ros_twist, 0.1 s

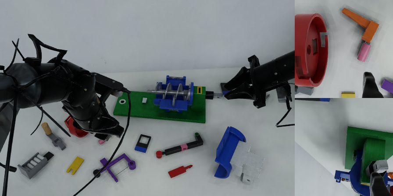R 442 -171 92, 22 70 -68, -98 15 -16, 23. L 335 156 80, 28 0 -96, -46 -88 -14, 33. Camera -12 20 547, 69 4 -72, 0 -100 -5

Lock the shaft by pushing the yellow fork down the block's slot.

right_twist: {linear: {x: 0.000, y: 0.000, z: 0.000}, angular: {x: 0.00, y: 0.00, z: 0.00}}
right_gripper: {position: 0.023}
left_twist: {linear: {x: -0.073, y: 0.128, z: -0.027}, angular: {x: -0.03, y: 0.40, z: 0.14}}
left_gripper: {position: 0.039}
